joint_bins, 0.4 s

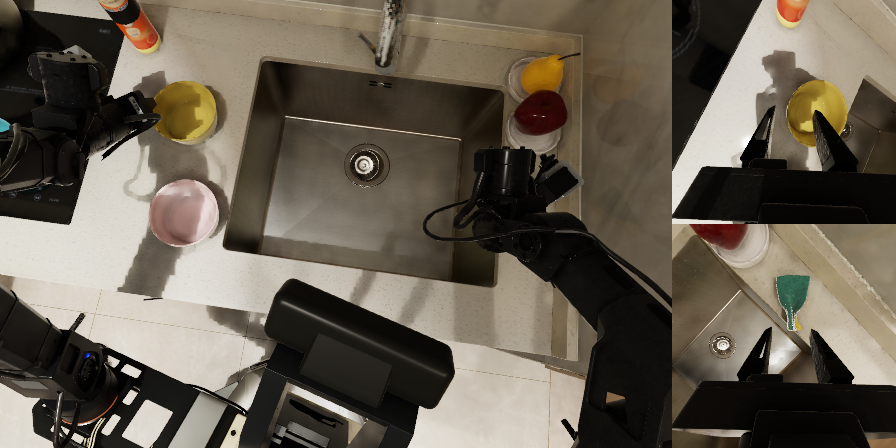R joints 32 113 -102 28 -44 49, 483 -186 70, 50 -31 -81, -53 -85 -1, 47. L joints 20 85 -47 -17 -4 -30, 398 454 88, 60 25 -76, 60 -76 23, 45. Camera 231 21 677, 19 8 -98, 39 -92 0

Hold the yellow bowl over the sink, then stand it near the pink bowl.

127 128 129 126 128 128 124 128 129 128 128 128 128 118
